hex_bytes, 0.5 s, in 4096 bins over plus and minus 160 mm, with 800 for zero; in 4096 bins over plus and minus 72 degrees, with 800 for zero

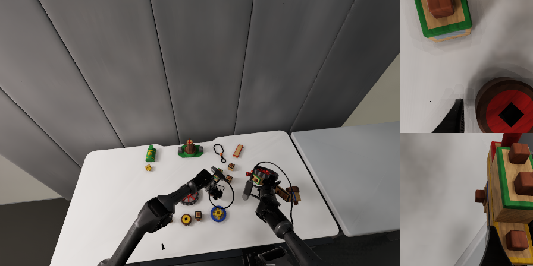R 275 797 377, 29 66 70, 24 -75 61, 31. L 44 986 436, 18 97 18, 68 1 -74, 74. Camera 1007, -2 76 65, 100 3 0

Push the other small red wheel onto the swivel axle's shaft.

800800800800800800FFF7FF80A7F27FB7FB7F7A6B
